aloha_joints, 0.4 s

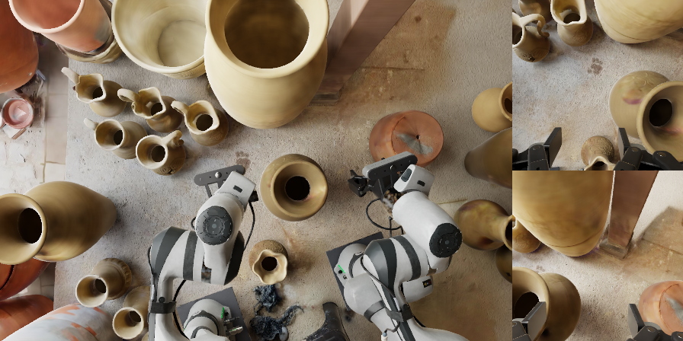R joints -5 -63 -5 -159 0 124 -9, 352 -355 592, 49 0 -87, 0 -100 0, 89. L joints -12 -20 -20 -121 -8 109 -23, 402 19 591, 11 -8 -99, -11 -99 7, 65. Camera 410 -59 1612, 4 0 -100, -35 -94 -1
[-0.202, -0.347, -0.357, -2.113, -0.138, 1.904, -0.407, 0.73, -0.090, -1.106, -0.087, -2.775, 0.004, 2.169, -0.155, 0.99]

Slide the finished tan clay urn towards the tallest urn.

[-0.236, -0.207, -0.447, -1.981, -0.135, 1.845, -0.522, 0.73, -0.090, -1.106, -0.087, -2.775, 0.004, 2.169, -0.155, 1.00]
